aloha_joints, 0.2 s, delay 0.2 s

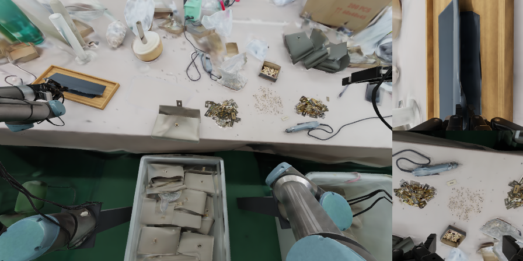R joints 44 -127 111 -96 -70 -42, 371 -545 426, 48 -1 -88, 1 100 -1, 88. L joints 107 -47 103 -188 -117 -63, 709 702 54, 70 -26 -66, -62 24 -75, 9. Camera 72 2 762, 42 -7 -91, -7 -100 4
[1.864, -0.816, 1.798, -3.285, -2.041, -1.098, 0.10, 0.767, -2.218, 1.940, -1.667, -1.230, -0.731, 1.00]

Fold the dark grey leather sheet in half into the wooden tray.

[1.866, -0.816, 1.797, -3.283, -2.047, -1.100, 0.30, 0.767, -2.218, 1.940, -1.667, -1.230, -0.731, 1.00]
